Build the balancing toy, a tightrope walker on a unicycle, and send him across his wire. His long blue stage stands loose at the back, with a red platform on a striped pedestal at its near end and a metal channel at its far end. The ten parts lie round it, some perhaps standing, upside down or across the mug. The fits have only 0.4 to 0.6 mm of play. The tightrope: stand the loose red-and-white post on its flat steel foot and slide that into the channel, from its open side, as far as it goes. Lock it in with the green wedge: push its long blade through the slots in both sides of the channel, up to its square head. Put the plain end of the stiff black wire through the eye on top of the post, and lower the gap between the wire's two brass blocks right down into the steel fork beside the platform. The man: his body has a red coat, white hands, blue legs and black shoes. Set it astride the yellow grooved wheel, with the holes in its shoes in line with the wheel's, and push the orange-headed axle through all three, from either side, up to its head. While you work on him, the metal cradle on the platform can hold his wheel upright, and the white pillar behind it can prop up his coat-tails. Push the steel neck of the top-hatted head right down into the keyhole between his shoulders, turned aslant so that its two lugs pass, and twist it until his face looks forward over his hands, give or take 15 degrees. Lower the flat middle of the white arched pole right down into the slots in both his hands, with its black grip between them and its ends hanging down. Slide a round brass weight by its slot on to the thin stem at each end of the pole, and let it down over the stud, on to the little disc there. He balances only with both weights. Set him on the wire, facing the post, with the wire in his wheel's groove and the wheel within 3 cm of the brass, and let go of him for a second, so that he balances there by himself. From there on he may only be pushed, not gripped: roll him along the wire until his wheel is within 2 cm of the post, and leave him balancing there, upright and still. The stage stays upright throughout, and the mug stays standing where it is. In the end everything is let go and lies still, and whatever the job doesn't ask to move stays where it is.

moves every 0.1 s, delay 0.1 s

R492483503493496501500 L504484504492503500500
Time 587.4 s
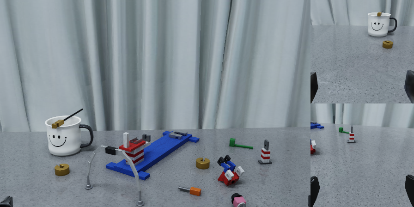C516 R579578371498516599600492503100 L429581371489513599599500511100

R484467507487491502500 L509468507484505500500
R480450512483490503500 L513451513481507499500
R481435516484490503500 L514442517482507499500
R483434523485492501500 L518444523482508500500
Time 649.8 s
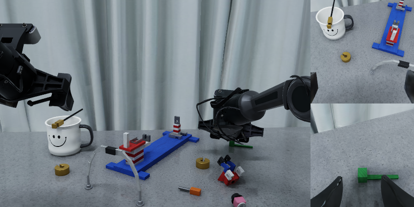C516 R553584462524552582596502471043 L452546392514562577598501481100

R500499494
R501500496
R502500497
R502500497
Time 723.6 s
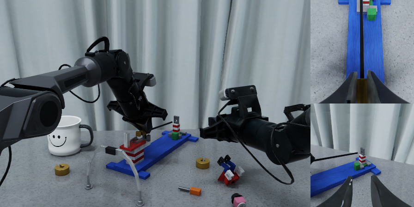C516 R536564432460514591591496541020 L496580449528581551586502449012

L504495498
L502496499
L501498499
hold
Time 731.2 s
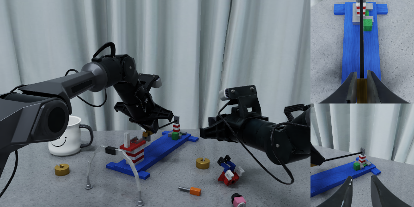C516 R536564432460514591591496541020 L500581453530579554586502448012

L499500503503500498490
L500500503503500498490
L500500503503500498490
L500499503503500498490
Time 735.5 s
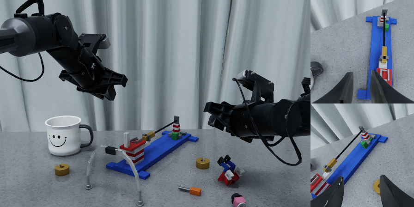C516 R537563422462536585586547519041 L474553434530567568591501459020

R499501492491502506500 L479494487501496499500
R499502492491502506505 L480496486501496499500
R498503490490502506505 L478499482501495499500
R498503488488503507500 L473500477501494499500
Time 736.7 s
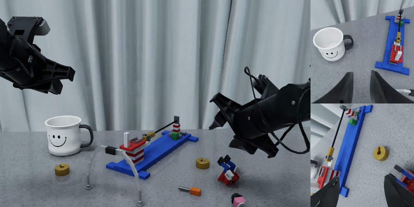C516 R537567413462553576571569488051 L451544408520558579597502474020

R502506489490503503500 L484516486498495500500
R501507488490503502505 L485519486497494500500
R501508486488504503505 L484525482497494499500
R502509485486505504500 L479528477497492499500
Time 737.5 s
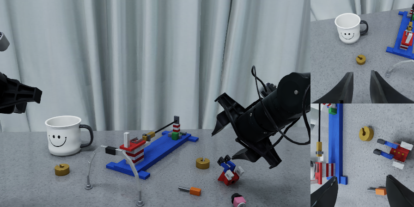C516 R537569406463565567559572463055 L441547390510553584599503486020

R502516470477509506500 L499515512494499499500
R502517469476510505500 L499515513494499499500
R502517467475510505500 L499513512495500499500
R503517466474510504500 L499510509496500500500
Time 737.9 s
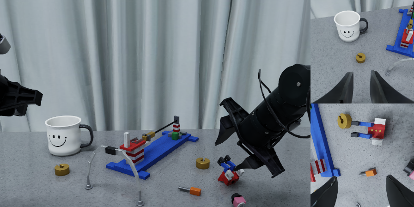C516 R537572398464575556547566442055 L441549391510555583599503486020

R503517464474510503500 L500505505
R502516462473510502500 L500501502
R502516460473510501500
R501515460472510500500
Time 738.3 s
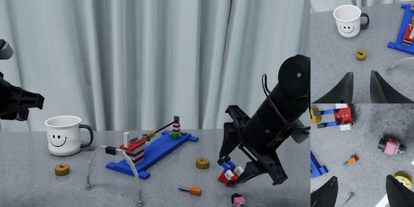C516 R537574389466584543533553422055 L441551392510557581599502486020

R500514461473509499500
R501513468478505497500
R499516477481501495500
R496519484483499494500
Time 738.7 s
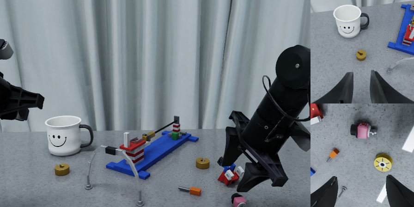C516 R536574381466589531523539411055 L441551392510557581599502486020

R495521487484498493500
R497520487485498493500
R498519487485497493500
R500518487486497493500
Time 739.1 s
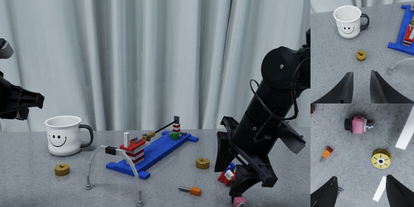C516 R533576382468592524523532408055 L441551393510557581599502486020

R500517486486497494500
R500517485486497494500
R502515484487497494500
R504513484489498494500
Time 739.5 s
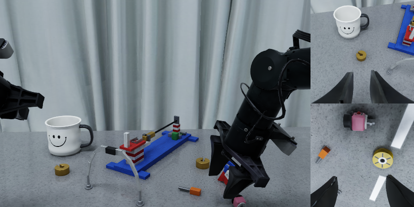C516 R530578382469593520524528407055 L441551393510557581599502486020

R506511483490498494500
R507511483490498494500
R508511484490497494500
R508511484490497494500
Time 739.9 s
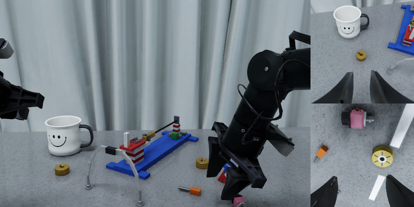C516 R530579382469593519524527407055 L441551393510557581599502486020

R507509486491497495500
R506506488494498496500
R504503492496498497500
R502502495497499499500
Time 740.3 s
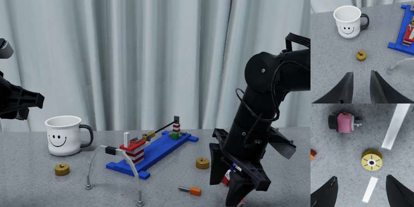C516 R531580379473595513526520406055 L441551393510557581599502486020

R502501497
hold
hold
hold
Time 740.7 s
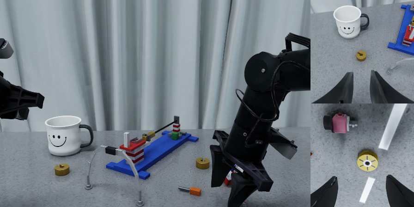C516 R531580378473596511528518406055 L441551393510557581599502486020

hold
R499511499494499497500
R498519498490498494500
R498522498489498493500
R497519499492499495500
R497515500496500497500
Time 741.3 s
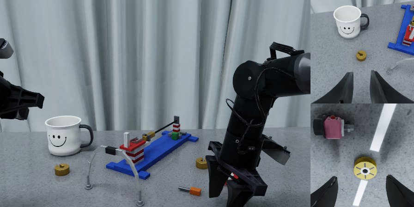C516 R531586379478598502529508405055 L441551393510557581599502486020

R497511500497500499500
R497508500
R499508499
R499508498
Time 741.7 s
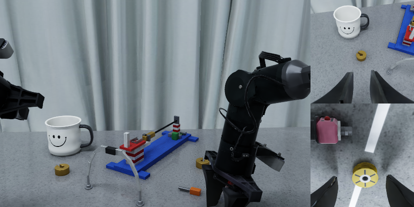C516 R530590379480598498530504405055 L441551393510557581599502486020

R499510497499500499500
R500511496
R500508496
R501505497
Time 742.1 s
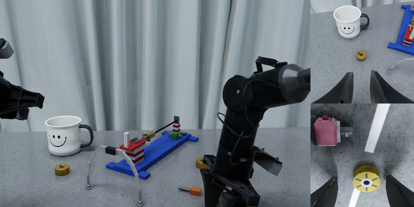C516 R529592379481598497530503405055 L441551393510557581599502486020

R501503497
R501503497
R501503497
R502503497
R501502498
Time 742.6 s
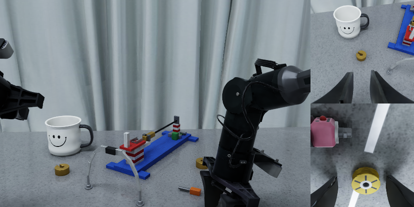C516 R529593379481598497530503405055 L441551392510557581599502486020

hold
hold
hold
R501499500500500500465
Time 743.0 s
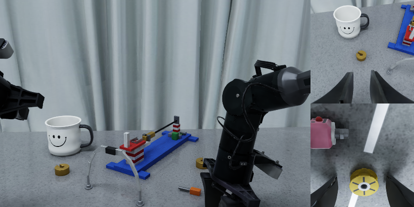C516 R529593378481598497530502405055 L441551392510557581599502486020

R501499500500500500465
R501499500500500500479
R500499499500500500490
R500499499500500500490
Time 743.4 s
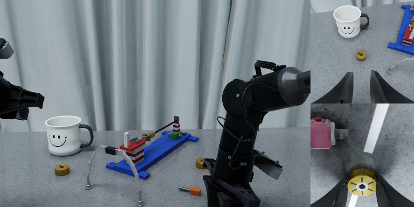C516 R529593378481598497530502405031 L441551392510557581599502486020

R500499500500500500490
R501499500
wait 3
R501485501505501501490
R503470502509502502490
R508466513515502501490
R514467524520501499490
R517473534523501496490
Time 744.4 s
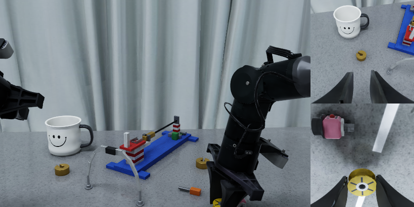C516 R531586380479597507528513405031 L441551392510557581599502486020

R518476540525500494490
R511483533519500496490
R510481535519499496490
R511477539522499495490
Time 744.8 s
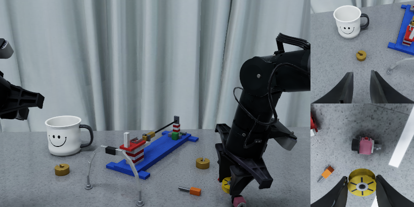C516 R536581387484595526530530409031 L441551392510557581599502486020

R509479535520499496490
R510473539522498495490
R511468543525497494490
R511461547529496494490
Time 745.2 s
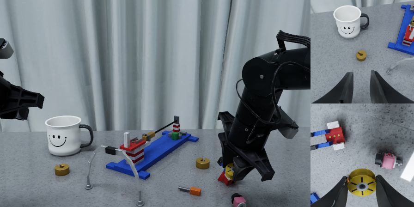C516 R539577395488590541533543416031 L441551392510557581599502486020

R510455549531495493490
R507451547531494493490
R505449545531493492490
R502445542532491492490
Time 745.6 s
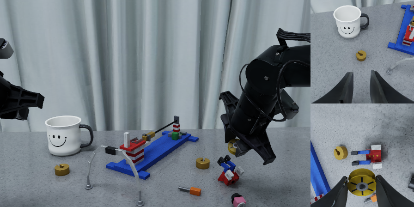C516 R542569406492578562540560430031 L441551392510557581599502486020

R499442539532489492490
R495440535531488491490
R492440532530487491490
R487439528530485490490
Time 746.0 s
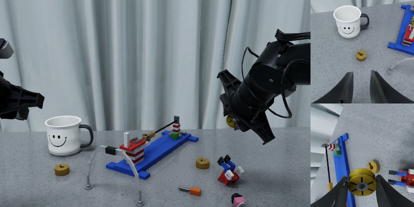C516 R542558416491560580550572452031 L441551392510557581599502486020

R484439524530484489490
R480441519528483488490
R477443515527482488490
R473447510525480487490
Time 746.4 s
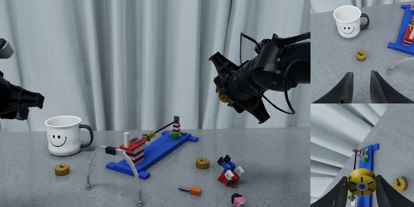C516 R539546423483541590562575477031 L441551392510557581599502486020

R471452507523479486490
R469457503522479484490
R468461501521479483490
R467465499520479482490
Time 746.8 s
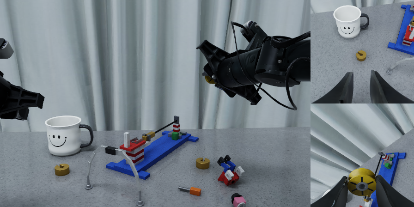C516 R531537425469526592572569505031 L441551392510557581599502486020

R466469498519479482490
R467472496519479482490
R468473495519480483490
R468473493520480484490
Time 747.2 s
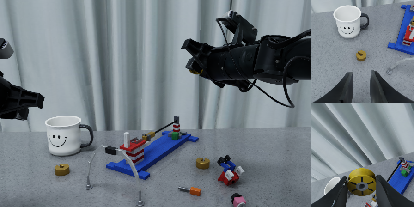C516 R522532425454519587579554530031 L441551392510557581599502486020

R468473492521480485490
R468474491521480485490
R469476490521481486490
R470479489521481486490
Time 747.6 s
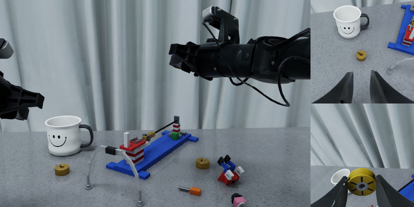C516 R513529424439513578577533554031 L441551392510557581599502486020

R470482489520481486490
R470488489519481486490
R470494489517480486490
R471505493513481486490
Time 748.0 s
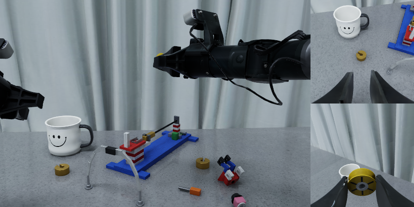C516 R504529421426512567568509573031 L441551392510557581599502486020

R472513497510481486490
R480509499507486491490
R487510508503492495490
R491510516500496497490
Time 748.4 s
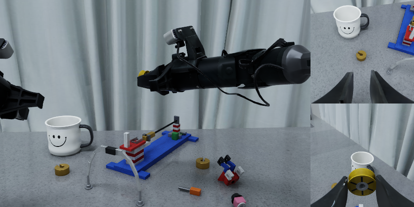C516 R496538421417521552552493585031 L441551392510557581599502486020

R492513523499498498490
R495505517
R496504519498500502490
R496504522498501503490
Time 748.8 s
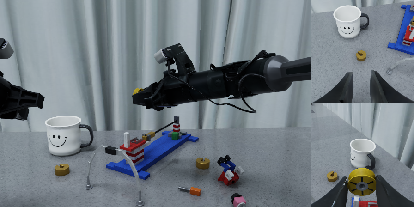C516 R493548427418529549549492587031 L441551392510557581599502486020

R496508526497502503490
R498502520498502504490
R498503518498502504490
R498502518499502504490
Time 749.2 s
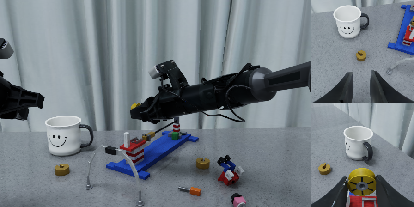C516 R491559434419534548549495587031 L441551392510557581599502486020

R498501518500502504490
R499492513501502505490
R500487509503502506490
R500484507504502506490
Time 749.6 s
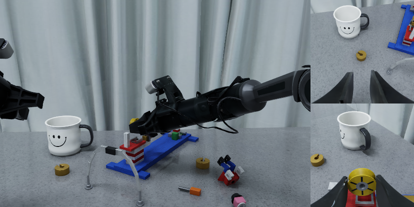C516 R490568437420538547550498587031 L441551392510557581599502486020

R501485506505502506490
R501488504504502506490
R501488503503501506490
R501485502502501505490
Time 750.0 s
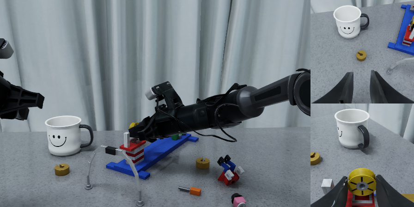C516 R489572439420537548550498586031 L441551392510557581599502486020

R501483501502501505490
R501482500502501505490
R501484500502501505490
R501485500502500505490
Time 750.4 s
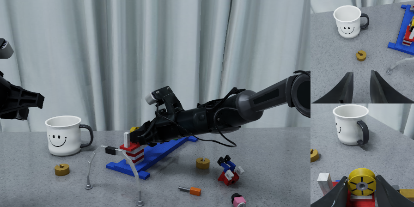C516 R490574439420537548551498586031 L441551392510557581599502486020

R501485500502500505490
R500484500502500505490
R500484500502500505490
R500484500501500504490
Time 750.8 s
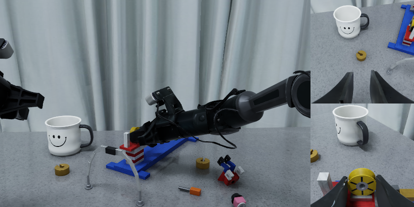C516 R490574439420536548551498586031 L441551392510557581599502486020

R500484500501500504490
R500484500501500505490
R500485500501500504490
R500486500501500504490
R500487500501500503490
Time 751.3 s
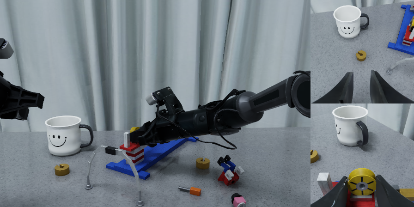C516 R490574439420536548551499586031 L441551392510557581599502486020

R500487500502500503490
R500488500
R500490500
R498494498
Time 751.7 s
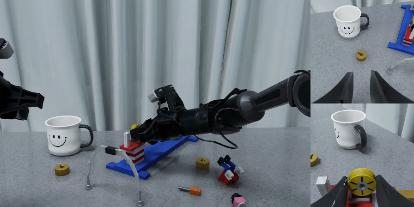C516 R490572439420534549552501585031 L441551392510557581599502486020

R498498498
R498499499
R498500499
R498500499
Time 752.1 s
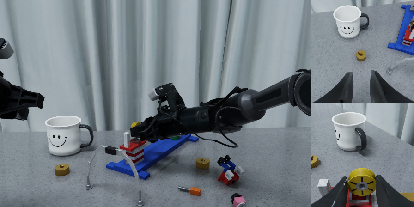C516 R490571439420533549552499585031 L441551392510557581599502486020

hold
R498501498
R498501498501500502490
R499504497500500502490
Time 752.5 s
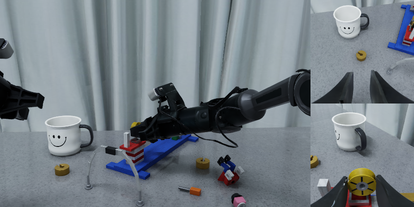C516 R490571439419532550552499585031 L441551392510557581599502486020

R499509495
R499510495
R499508495
R498506496
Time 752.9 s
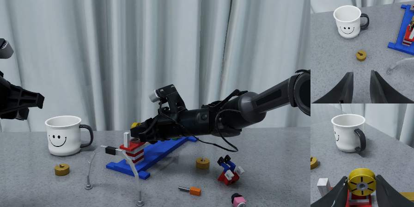C516 R490572439419531551553499585031 L441551392510557581599502486020

R498506496
R498505496
R499506497
R499505497
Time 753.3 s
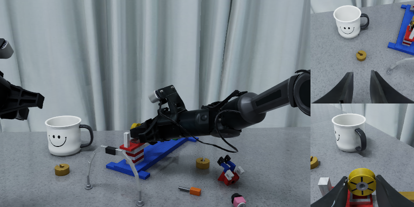C516 R490572439419531550553499585031 L441551392510557581599502486020

R499503498
R500502499
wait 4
R500502501
R500503501
R500505501
R500506501499500500490
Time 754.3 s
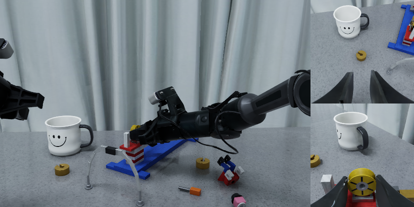C516 R490573438419531550552499585031 L441551392510557581599502486020

R500507502
R499507502
R498506502
R497504502
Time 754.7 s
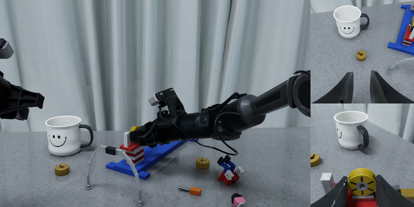C516 R490573438419531549552500586031 L441551392510557581599502486020

R498503503500500501490
R498503503
R498503503501500502490
R499502502502500502490
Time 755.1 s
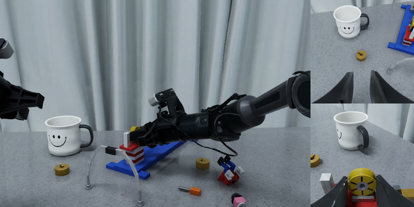C516 R490574438419531549552500585031 L441551392510557581599502486020

R500502502502500502490
R500502502502500503490
R499503501501500503490
R499503501501499503490
